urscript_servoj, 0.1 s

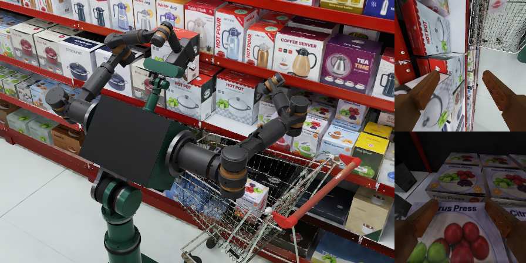R joints 41 80 6 -50 46 46 48, 951 -198 193, 87 12 -48, 14 -99 0, 55. L joints -70 93 -18 -80 -91 104 5, 602 92 356, 44 -7 -89, -90 -1 -44, 51. Base. Head 0 30. Camera -824 -908 1237, 69 46 -56, 56 -83 0
servoj([0.7079, 1.3981, 0.0960, -0.8783, 0.7964, 0.7980, 0.8421]) # right
rq_move(59) # right
servoj([-1.2240, 1.6306, -0.3109, -1.3931, -1.5910, 1.8159, 0.0947]) # left
rq_move(74) # left
set_base([0.000, 0.000, 0.0000])
set_head([-0.0002, 0.5213])

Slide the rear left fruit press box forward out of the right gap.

servoj([0.6986, 1.4239, 0.1149, -0.8050, 0.8145, 0.7676, 0.7874]) # right
rq_move(63) # right
rq_move(79) # left
set_base([0.000, 0.000, -0.0005])
